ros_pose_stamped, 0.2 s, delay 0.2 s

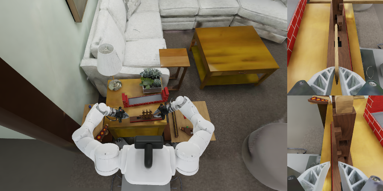R 427 -86 107, -9 74 -67, 99 3 -10, 22. L 428 170 73, 6 -70 -71, -100 -8 0, 5. Camera -98 8 1389, 50 1 -87, 0 -100 -1
right_pose: {position: {x: 0.4266, y: -0.0855, z: 0.1068}, orientation: {x: -0.649, y: -0.643, z: -0.250, w: 0.321}}
right_gripper: {position: 0.0219}
left_pose: {position: {x: 0.4275, y: 0.1698, z: 0.0728}, orientation: {x: 0.680, y: -0.626, z: 0.282, w: 0.257}}
left_gripper: {position: 0.0049}

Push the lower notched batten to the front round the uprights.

right_pose: {position: {x: 0.4348, y: -0.0833, z: 0.0973}, orientation: {x: -0.633, y: -0.669, z: -0.258, w: 0.294}}
right_gripper: {position: 0.0217}
left_pose: {position: {x: 0.4275, y: 0.1693, z: 0.0723}, orientation: {x: 0.680, y: -0.626, z: 0.283, w: 0.257}}
left_gripper: {position: 0.0000}
